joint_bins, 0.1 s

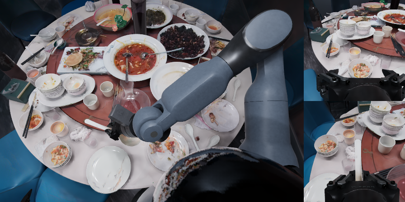R joints -122 -66 96 127 139 -9 47, 391 110 224, 47 45 -76, 70 -71 1, 16. L joints 131 -51 -111 -123 -52 34 50, 304 447 250, 76 -31 -57, -39 -92 -1, 103. Camera 91 48 886, 45 -21 -87, -43 -90 0

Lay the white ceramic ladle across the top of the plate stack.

119 116 124 125 118 135 128 0 128 128 128 128 128 128 128 255
